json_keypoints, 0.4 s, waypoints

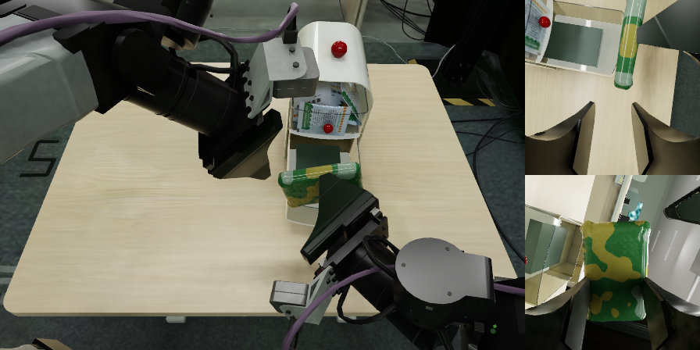R 225 0 164, 79 58 -20, 2 30 95, 53. L 252 87 210, 12 -75 -65, -99 -11 -6, 38. Camera -39 93 563, 60 -1 -80, 0 -100 1
{"right": {"points": [129.9, -69.3, 188.7, 223.9, -11.1, 129.4, 225.7, 11.0, 199.1]}, "left": {"points": [237.0, 176.9, 288.1, 223.3, 83.5, 208.6, 280.5, 89.9, 212.1]}}

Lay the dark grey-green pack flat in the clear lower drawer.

{"right": {"points": [129.5, -70.8, 186.4, 223.4, -12.3, 128.8, 225.2, 8.8, 193.6]}, "left": {"points": [251.0, 121.1, 261.5, 216.7, 35.9, 179.2, 273.9, 33.9, 177.3]}}
